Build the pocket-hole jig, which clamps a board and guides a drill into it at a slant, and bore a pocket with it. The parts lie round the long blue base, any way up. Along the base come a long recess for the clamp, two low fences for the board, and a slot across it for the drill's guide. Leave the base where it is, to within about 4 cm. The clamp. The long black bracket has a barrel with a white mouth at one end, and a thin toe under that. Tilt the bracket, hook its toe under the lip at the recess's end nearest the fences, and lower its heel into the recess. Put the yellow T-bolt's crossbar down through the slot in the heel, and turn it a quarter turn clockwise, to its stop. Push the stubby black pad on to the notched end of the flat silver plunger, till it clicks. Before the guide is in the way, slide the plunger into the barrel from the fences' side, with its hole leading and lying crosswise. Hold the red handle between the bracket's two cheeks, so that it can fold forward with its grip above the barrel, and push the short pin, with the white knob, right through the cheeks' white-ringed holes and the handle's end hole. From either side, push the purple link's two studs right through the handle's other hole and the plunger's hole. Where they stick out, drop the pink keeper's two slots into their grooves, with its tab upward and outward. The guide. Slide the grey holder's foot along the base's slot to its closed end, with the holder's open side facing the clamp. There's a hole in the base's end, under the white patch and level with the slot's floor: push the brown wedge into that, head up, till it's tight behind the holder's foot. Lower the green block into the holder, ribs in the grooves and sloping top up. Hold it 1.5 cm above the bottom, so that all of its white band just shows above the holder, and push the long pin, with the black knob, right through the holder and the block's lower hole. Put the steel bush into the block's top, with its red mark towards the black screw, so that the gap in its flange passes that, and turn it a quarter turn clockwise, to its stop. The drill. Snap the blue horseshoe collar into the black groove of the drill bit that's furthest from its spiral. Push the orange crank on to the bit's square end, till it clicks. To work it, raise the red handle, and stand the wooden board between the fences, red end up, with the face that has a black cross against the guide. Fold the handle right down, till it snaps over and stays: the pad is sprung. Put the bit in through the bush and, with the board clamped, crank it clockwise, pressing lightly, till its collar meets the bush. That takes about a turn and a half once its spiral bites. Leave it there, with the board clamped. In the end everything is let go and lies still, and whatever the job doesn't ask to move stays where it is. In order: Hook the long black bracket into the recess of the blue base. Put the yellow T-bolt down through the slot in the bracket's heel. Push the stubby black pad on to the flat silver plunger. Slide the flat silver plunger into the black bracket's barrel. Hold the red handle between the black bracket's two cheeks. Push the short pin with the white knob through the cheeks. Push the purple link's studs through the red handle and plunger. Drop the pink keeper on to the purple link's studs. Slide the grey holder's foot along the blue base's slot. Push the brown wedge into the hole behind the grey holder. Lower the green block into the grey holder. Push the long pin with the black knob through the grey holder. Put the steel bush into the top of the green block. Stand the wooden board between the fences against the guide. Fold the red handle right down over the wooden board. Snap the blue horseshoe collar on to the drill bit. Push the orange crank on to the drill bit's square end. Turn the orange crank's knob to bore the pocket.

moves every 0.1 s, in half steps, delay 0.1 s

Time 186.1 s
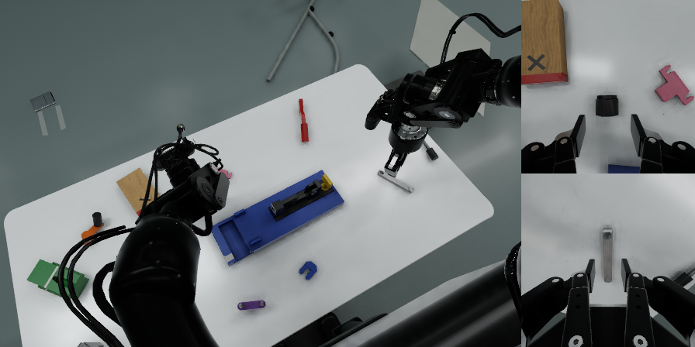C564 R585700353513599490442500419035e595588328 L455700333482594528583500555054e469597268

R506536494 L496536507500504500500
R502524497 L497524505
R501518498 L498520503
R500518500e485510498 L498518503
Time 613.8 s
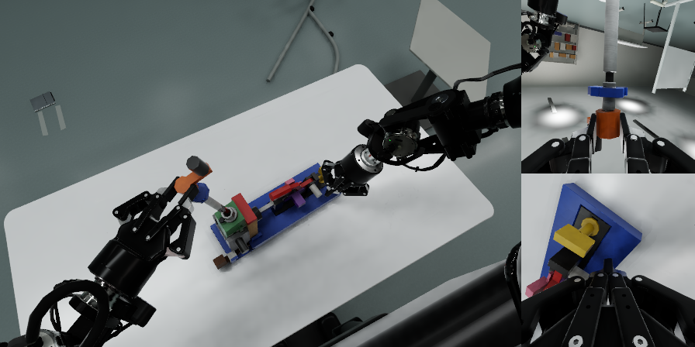C564 R540702337464593494415470543000e604596330 L470620307551501586415515550027e438590195

R498514499e484498500
R497508501
R496504502
R497504501
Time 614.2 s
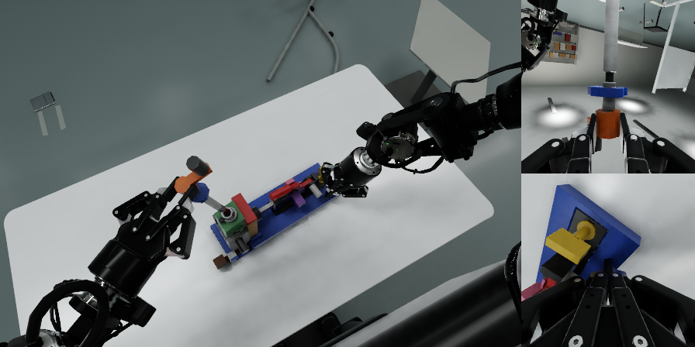C564 R540704337465593495415470543000e602597330 L470620307551501586415515550027e438590195

R498506499
R498506499
R497506501
R497504501
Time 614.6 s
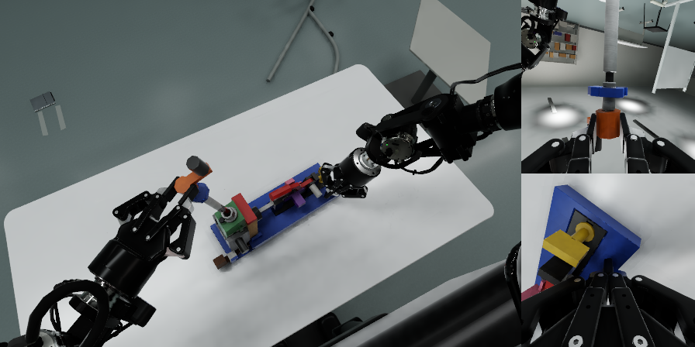C564 R540705337464593495415470544000e602597330 L470620307551501586415515550027e438590195

R496504500
R498506499
R498506499
R499506497
